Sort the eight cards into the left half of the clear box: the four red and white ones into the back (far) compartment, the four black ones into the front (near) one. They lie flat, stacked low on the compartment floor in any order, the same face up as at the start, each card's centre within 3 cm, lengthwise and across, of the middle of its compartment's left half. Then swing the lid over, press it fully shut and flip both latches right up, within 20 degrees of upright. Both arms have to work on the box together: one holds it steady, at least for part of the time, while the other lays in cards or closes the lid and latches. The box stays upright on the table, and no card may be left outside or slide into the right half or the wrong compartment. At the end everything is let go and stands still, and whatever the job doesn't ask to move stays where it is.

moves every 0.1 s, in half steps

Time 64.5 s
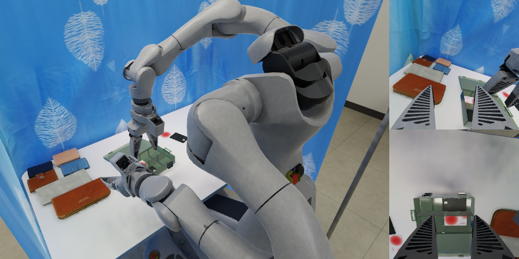C534 R453660443492599508432501426088e530549478 L434648412441540570565471571094e538595287

hold
hold
R502502525498510499500e508498509
R514512598498534499500e527494533
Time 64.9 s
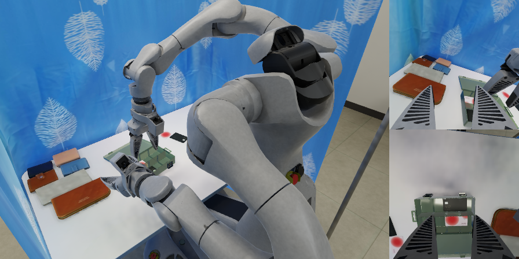C534 R454660447494600507428500430088e532548480 L434648412441540570565471571094e538595287

R536524698500566497500e558486562
R567526777500594497500e586482581
R605522822502614501500e611480586
R573508705502572504500e575486553
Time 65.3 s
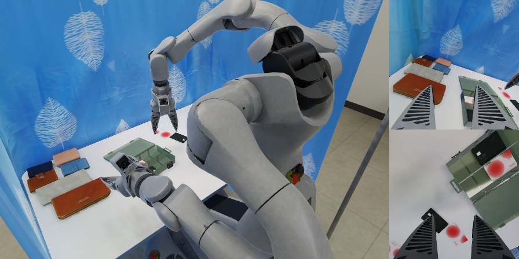C534 R469666497501600508401502484088e547546494 L434648412441540570565471571094e538595287

R603508700505574504500e583488547
R669520737503598503500e608490552
R628512677504570501500e580494536
R623506636503560503500e572496524
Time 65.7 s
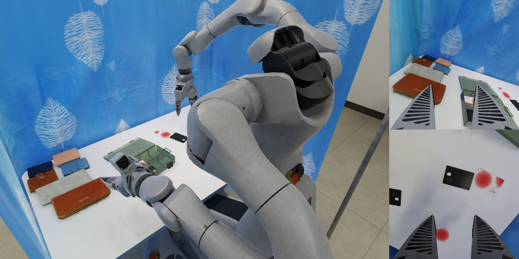C534 R495669533504600508406501535088e563544501 L434648412441540570565471571094e538595287

R647516630502566501500e576498522
R630512613506554500500e564500517
R552502547503522500500e529500506
R514500512
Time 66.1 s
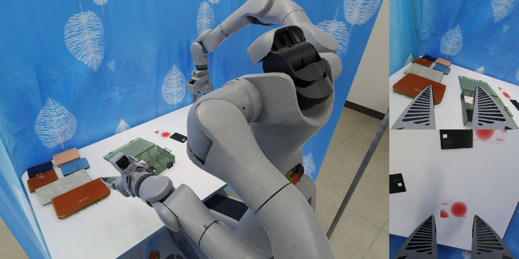C534 R513671549506599508419500559088e573544504 L434648412441540570565471571094e538595287

R506502502
R504502501
R504502501
R504502501
R504502501
R504502501
R504502501
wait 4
R500528500
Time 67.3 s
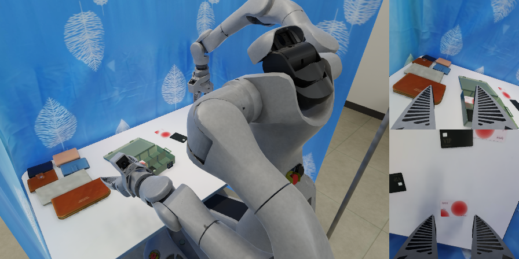C534 R514672549507599508420500559088e572545504 L434648412441540570565471571094e538595287

R498558499
R500564497
R498556496
R494536498
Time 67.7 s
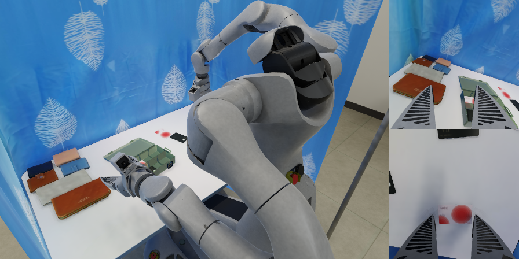C534 R515683549507599508420501560088e571551505 L434648412441540570565471571094e538595287

R493524499
R493514502
R494510500e506514502
R493506499e506512502
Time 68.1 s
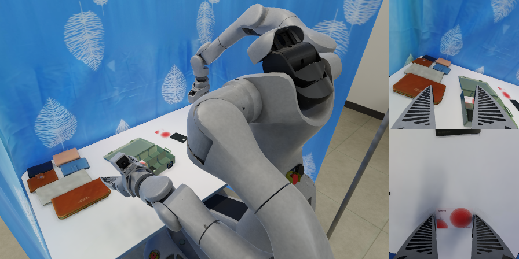C534 R514685549507599508420500560088e570554505 L434648412441540570565471571094e538595287

R500506500
R498504499
R496504502
R497504500
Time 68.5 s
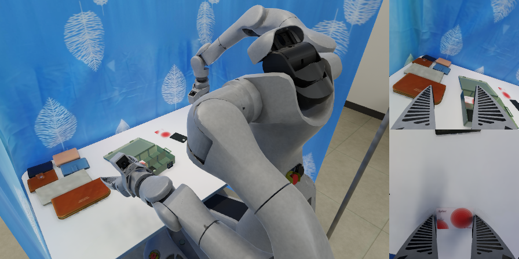C534 R514686549507599508420501560087e571555505 L434648412441540570565471571094e538595287

R497504500
R497500500
hold
R498498499
R500496500
R500496500502498501489
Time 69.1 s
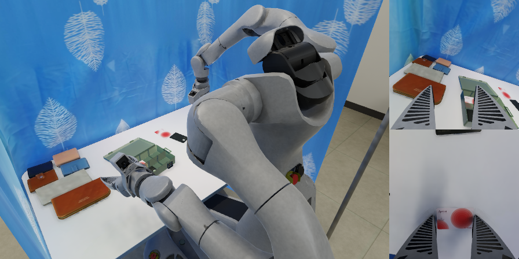C534 R514686549507599508420501560087e571555505 L434648412441540570565471571094e538595287

R499498502502498501489
R499498502500498500494
hold
hold
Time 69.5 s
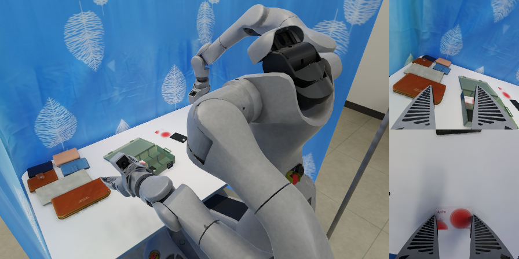C534 R514686549506599508420500560079e571554505 L434648412441540570565471571094e538595287

hold
R498498499500500500506
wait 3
R494474492
R489450485
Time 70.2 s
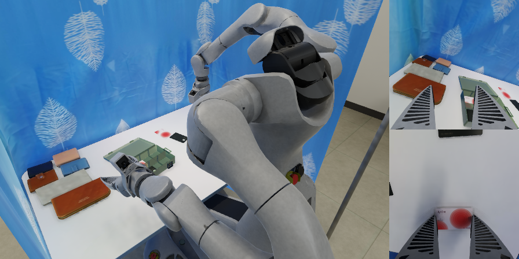C534 R514683547507599508419501559079e571552505 L434648412441540570565471571094e538595287

R467432464502494501500
R451428446502486501500
R432450419499472502500
R423474406499460502500
